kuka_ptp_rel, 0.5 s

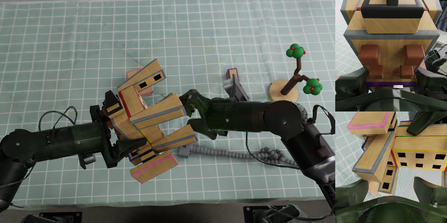R joints 23 68 -62 48 56 28, 228 -51 285, 27 77 -57, 22 53 82, 79. L joints -18 60 -47 -73 56 -106, 198 51 289, 28 -90 -33, -91 -36 21, 63. Camera 3 -12 856, 38 -1 -93, -3 -100 0

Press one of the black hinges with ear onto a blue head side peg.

R: PTP_REL {A1 -0.31, A2 -0.11, A3 0.17, A4 0.60, A5 0.01, A6 -0.51}
R: GRIP(77.7)
L: PTP_REL {A1 -0.13, A2 0.01, A3 0.02, A4 0.11, A5 -0.03, A6 0.20}
L: GRIP(22.3)
